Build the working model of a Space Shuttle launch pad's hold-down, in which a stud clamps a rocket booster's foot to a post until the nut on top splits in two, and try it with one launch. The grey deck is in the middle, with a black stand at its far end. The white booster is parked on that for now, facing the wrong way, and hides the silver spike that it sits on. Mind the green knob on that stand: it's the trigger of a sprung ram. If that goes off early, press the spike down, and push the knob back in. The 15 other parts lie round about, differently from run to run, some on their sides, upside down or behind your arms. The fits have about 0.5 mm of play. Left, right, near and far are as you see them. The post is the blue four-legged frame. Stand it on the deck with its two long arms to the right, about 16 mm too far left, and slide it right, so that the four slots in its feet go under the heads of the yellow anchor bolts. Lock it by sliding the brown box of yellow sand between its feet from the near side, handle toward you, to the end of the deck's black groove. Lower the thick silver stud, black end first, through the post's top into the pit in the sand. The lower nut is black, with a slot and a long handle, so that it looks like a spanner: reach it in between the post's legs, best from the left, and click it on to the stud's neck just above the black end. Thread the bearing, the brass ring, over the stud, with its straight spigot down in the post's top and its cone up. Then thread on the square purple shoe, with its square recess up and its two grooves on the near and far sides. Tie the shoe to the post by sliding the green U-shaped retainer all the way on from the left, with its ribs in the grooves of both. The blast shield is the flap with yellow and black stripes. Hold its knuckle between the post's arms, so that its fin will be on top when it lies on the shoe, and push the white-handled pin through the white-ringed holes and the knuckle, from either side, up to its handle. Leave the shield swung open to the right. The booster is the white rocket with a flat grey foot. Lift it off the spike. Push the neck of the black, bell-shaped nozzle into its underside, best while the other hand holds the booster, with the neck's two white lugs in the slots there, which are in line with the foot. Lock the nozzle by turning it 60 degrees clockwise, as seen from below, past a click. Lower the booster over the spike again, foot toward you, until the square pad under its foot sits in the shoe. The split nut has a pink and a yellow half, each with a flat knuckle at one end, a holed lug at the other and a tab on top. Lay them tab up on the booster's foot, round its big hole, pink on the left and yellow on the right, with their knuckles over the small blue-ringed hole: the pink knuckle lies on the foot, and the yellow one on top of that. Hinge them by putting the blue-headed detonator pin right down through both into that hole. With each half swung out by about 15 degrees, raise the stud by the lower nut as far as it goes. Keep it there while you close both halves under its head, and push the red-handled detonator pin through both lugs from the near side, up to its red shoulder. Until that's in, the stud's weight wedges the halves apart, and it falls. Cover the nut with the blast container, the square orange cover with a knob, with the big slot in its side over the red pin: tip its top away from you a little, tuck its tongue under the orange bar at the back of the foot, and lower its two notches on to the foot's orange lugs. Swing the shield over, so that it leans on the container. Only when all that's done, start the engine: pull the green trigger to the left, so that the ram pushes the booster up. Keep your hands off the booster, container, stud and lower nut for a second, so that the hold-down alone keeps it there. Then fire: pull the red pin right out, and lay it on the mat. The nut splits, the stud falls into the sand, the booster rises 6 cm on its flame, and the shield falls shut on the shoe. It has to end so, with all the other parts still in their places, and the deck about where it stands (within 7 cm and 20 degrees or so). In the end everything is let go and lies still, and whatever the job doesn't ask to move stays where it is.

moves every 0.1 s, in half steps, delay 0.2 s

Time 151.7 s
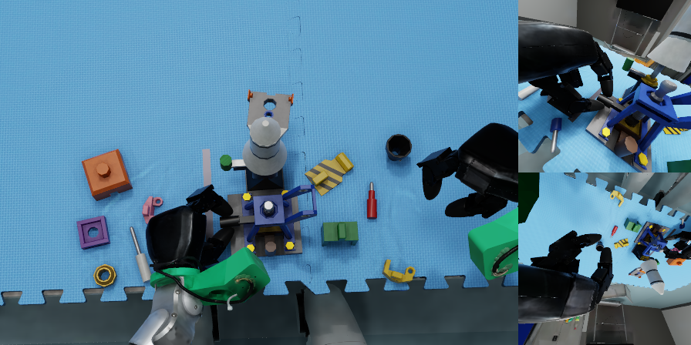C573 R554711307467593484423483561020e584682255 L488750310547581536511535407015e454714240

hold
hold
L502500500500500500529
L502500500500500500529
L500500500500500500520
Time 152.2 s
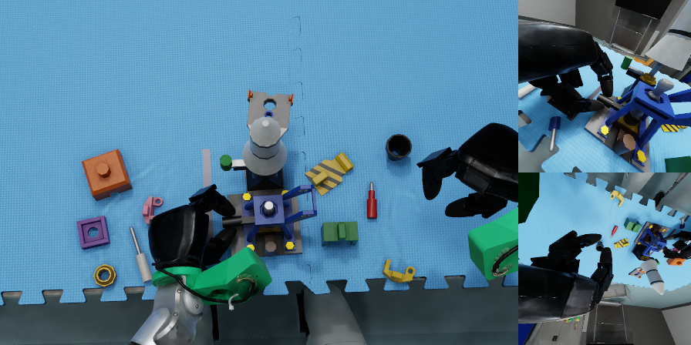C573 R554711307467593484423483561020e584682255 L488750310547581535510534407015e454714240

L498500502500500500515
L498500502500500500510
L498500500500500500508
L498502500500500500507
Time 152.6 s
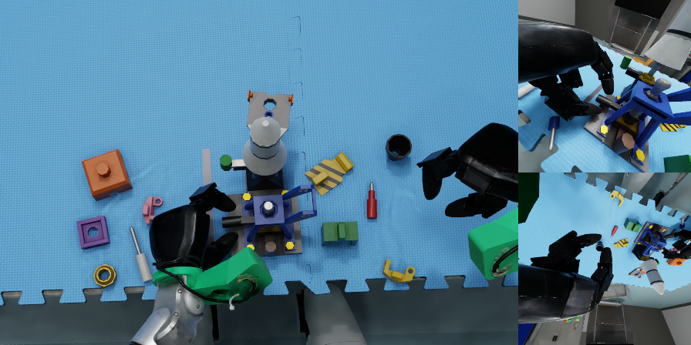C573 R554711307467593484423483561020e584682255 L489750310547581535509535407030e454714241

L498502500500500500506
L498502500498500500505
L498502500498498500505
L498502500500498500505
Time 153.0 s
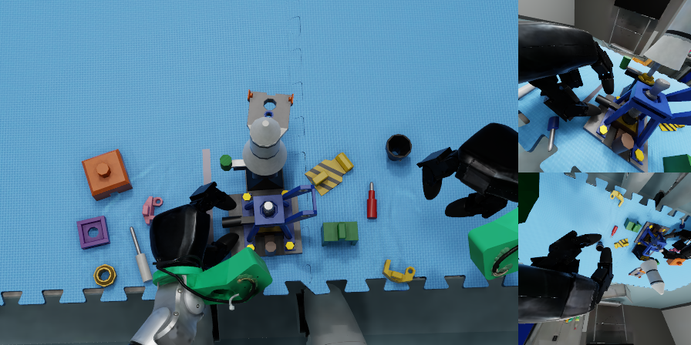C573 R554711307467593484423483561020e584682255 L489750310548581535509535407032e454714241

L496502500500498500505
L496502500500498500505
L496502500498500500505
L496502500498500500505
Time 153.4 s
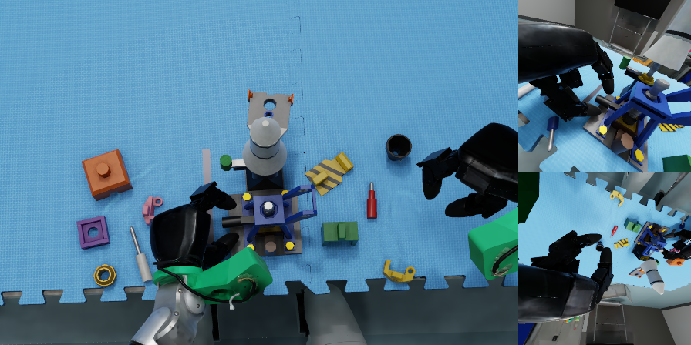C573 R554711307467593484423483561020e584682255 L489750310548581535509535407032e454714241

L498502500498498500505
L498502500500498500505
L496502500500498500505
L496502500500498500505
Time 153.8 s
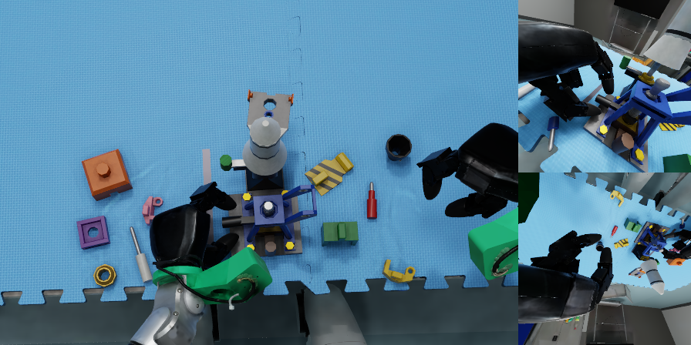C573 R554711307467593484423483561020e584682255 L489750310548581534509534407032e454714241

L496502500500498500505
L496502500500498500505
L483478489498500500505
L468454478498500500505
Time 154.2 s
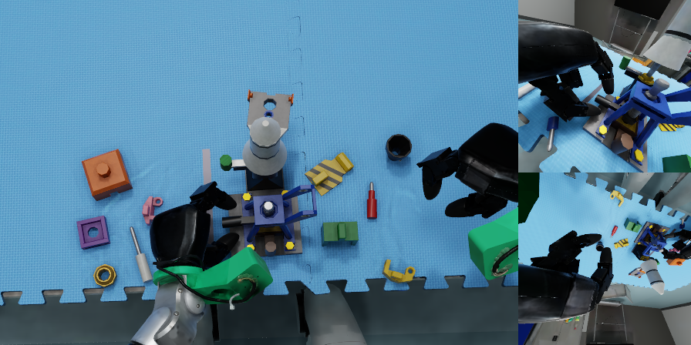C573 R554711307467593484423483561020e584682255 L489750310548581535509535407032e454714240

L475458482
L488476493
L496494502
L494500502
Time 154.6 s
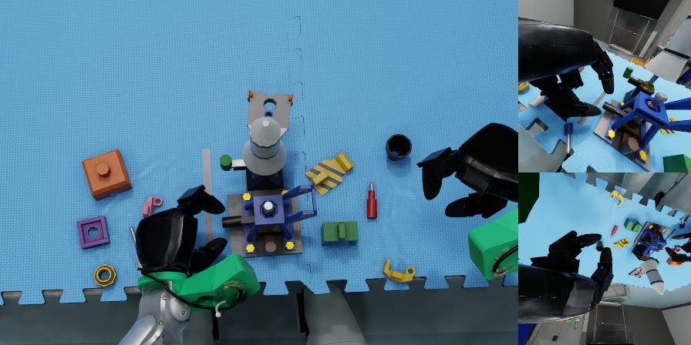C573 R554711307467593484423483561020e584682255 L485745307548581534508535407033e449712237

L494502500
L494502500
L494500502
L494500502
L494502500
L494500500
L494500502
L494500502
L494502500
L494502502
L469502490495502514520
L445504480492508527520
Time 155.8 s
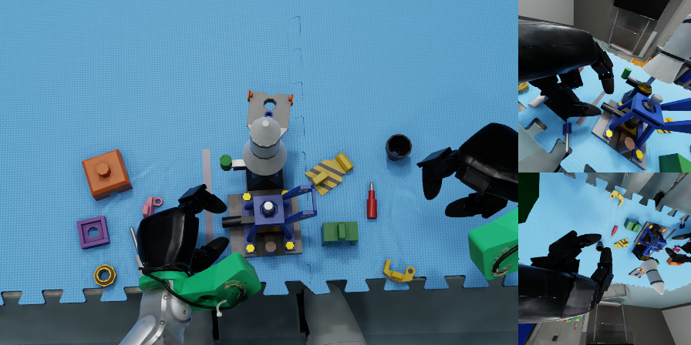C573 R554711307467593484423483561020e584682255 L486744307548581534508535407033e449712237

L428502473489512539517
L432502471489514539512
L428502471487514539509
L428502471487514539508
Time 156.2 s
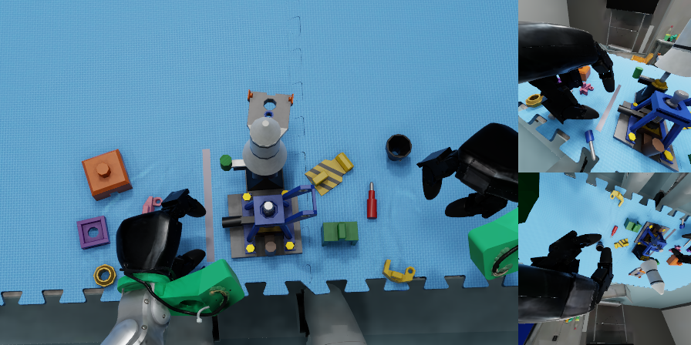C573 R554711307467593484423483561020e584682255 L476745304536589527497530405044e443707236

L426500470489514539507
L432500471489514537506
L428500471489514539505
L432500475489514537505
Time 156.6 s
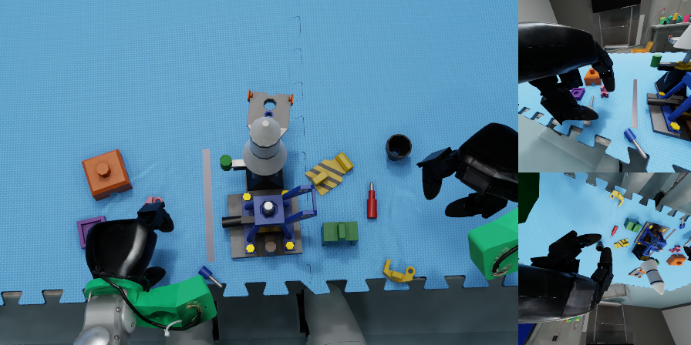C573 R554711307467593484423483561020e584682255 L464745298517597517481520404048e435700234

L449500482494508528505
L455500487494506522505
L457500487496506522505
L455500487494506522505
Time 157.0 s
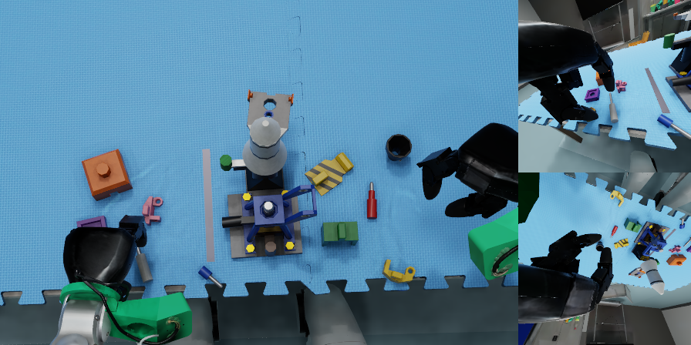C573 R554711307467593484423483561020e584682255 L455745294500599511470510405048e431693233

L459500489497504520505
L468500494497502514505
L474506498499500510505
L476510500499498508505
